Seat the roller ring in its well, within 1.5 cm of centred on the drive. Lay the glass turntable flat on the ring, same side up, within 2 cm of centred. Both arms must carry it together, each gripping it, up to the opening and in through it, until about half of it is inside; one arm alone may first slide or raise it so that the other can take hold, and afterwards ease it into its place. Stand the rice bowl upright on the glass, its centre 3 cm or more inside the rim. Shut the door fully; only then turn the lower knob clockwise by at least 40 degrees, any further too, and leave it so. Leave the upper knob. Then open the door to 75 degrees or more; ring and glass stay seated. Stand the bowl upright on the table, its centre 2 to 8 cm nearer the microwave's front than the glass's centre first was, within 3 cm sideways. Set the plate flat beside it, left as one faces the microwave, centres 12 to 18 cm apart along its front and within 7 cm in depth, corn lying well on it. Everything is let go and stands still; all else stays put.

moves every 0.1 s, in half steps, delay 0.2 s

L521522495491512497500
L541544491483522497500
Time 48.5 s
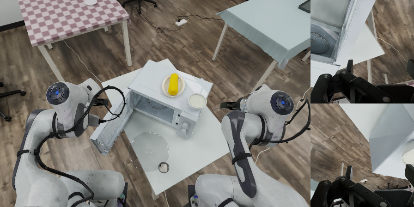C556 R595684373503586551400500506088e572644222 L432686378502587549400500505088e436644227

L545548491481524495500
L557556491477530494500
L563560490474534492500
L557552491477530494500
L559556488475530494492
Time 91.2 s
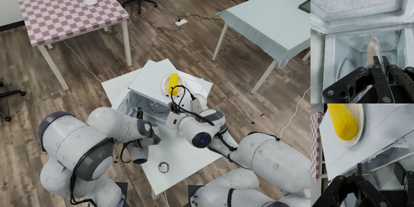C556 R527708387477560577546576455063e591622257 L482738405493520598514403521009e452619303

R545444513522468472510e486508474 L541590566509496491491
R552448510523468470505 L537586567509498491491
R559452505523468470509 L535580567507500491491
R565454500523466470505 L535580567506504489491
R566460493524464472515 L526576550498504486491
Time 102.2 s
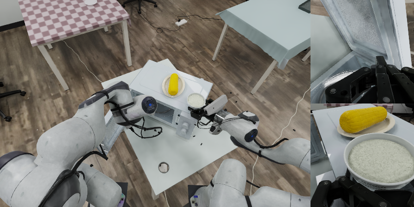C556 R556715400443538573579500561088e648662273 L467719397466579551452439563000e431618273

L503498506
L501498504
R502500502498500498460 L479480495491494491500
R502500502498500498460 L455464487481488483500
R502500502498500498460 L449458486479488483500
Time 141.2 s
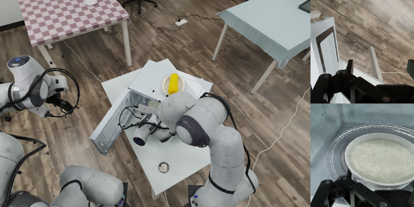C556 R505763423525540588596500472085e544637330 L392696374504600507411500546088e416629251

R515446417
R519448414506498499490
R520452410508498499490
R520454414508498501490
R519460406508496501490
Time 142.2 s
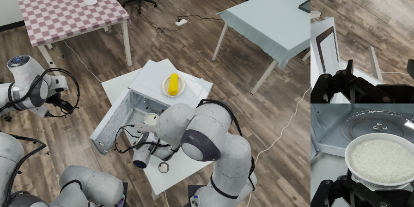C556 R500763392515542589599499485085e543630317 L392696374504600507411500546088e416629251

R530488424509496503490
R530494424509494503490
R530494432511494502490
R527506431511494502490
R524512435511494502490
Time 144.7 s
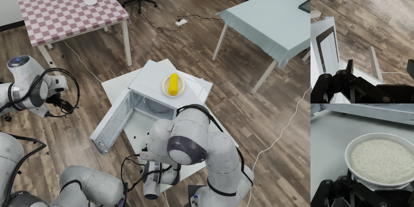C556 R504780364504540591600499496085e531638318 L393696374504600507411500546088e416629251

R507500503
R506500501
R506500501
R506500501500500500514
R506500501
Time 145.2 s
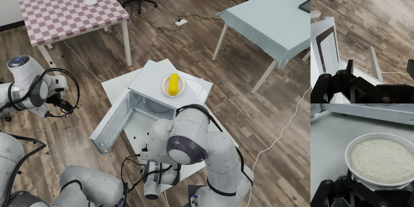C556 R504780365503540592600500496085e531639319 L393696374504600507411500546088e416629251

R506500501
R506498499
R504498499
R504498499
R504498499
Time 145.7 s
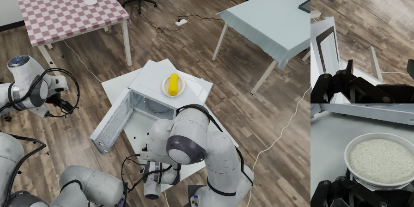C556 R504780365503539592600500497088e530639319 L393696374504600507411500546088e416629251

R504498499
R504498499
R504498497
R504498497
R502500488
R502502477
R500498464
R500494449
R499484433
R497474421
R494464410
R491454406
R494432452509512509500
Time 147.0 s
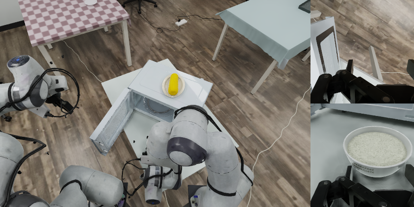C556 R505780357503541591600500497088e530638317 L393696374504600507411500546088e416629251

R499410504519524517500
R503400544524532524492
R504398560525538528492
R501404567523540529488
R501408571521542529500
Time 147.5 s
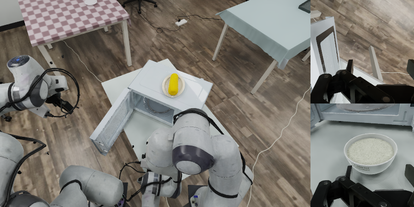C556 R505770354510535593598512485081e532633311 L393696374504600507411500546088e416629251

R499414571521544529492
R499416569521544531500
R494418566521544531492
R494420562521544529500
R493420558519544529492
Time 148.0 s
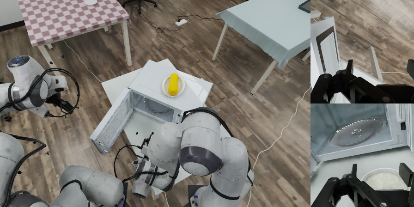C556 R507756369527526593587534465072e537630310 L393696374504600507411500546088e416629251

R491422554519544529500
R488422551519544529492
R487420547519546529495
R484422541517546530492
R479422536517546530500
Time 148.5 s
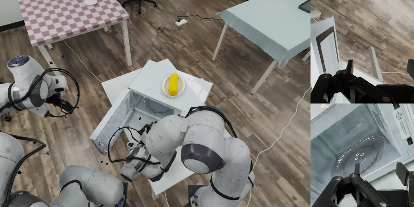C556 R507744382545520587568555452060e540629311 L393696374504600507411500546088e416629251

R477424530515546530492
R476426526515546530500
R475430522515546530492
R475434520515546530500
R473440519513546530492
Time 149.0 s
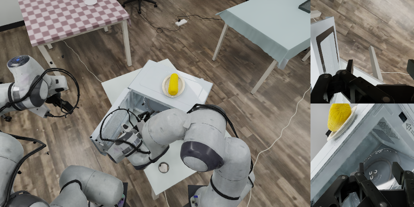C556 R505729391562519576543573447052e540629312 L393696374504600507411500546088e416629251

R471446519511546531495
R469454519511548529492
R468458517511548529500
R466464518509550529492
R466470518509550531500
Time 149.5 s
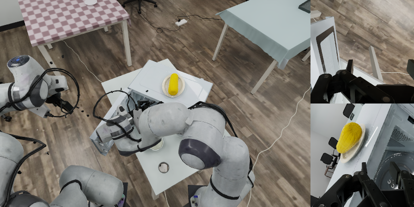C556 R504715399576523561514586451040e539631314 L393696374504600507411500546088e416629251

R467474520507550531494
R469476519507548531500
R471482523507548531500
R476486526507548531500
R478492530505548532500
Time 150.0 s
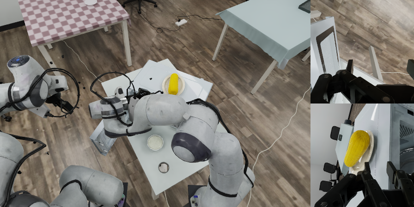C556 R503707406585531542486591461034e536636321 L393696374504600507411500546088e416629252

R481498533505548532500
R483502535505548534500
R486506537506548536500
R485510533503544534500
R484512527503540532500
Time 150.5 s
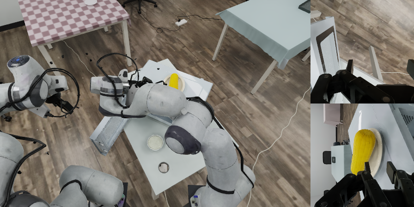C556 R507704417588542522462590479034e533644328 L393696374504600507411500546088e416629252

R479514518501532528500
R470514501498522523500
R468514493495518519500
R468514489495516519500
R470512489495514519500
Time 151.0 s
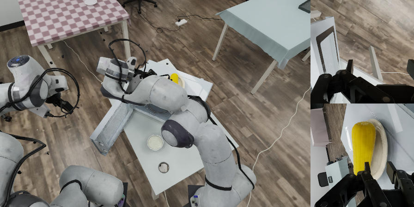C556 R511704425585552509449586493034e532651335 L393696374504600507411500546088e416629252

R472512490495514519500
R474512490495514519500
R472512490495514517500
R472512488495512517500
R467512485492508515500
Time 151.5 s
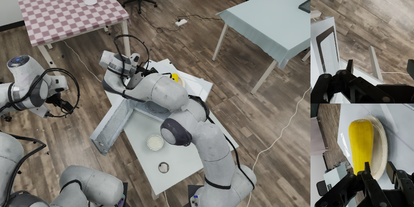C556 R512704428583556504444583501034e532654338 L393696374504600507411500546088e416629252

R464512479492504513500
R462510476492502511500
R461510474489502510500
R463510474489502510500
R461510474489502510500
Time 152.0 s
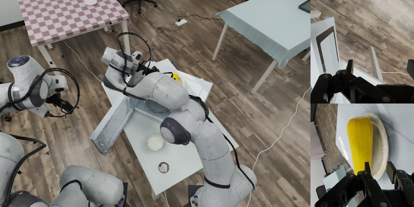C556 R513704430581558502442581503034e531656339 L393696374504600507411500546088e416629252

R466506479493500507500
R475502486495498505500
R487498492
R498498498
R505498503
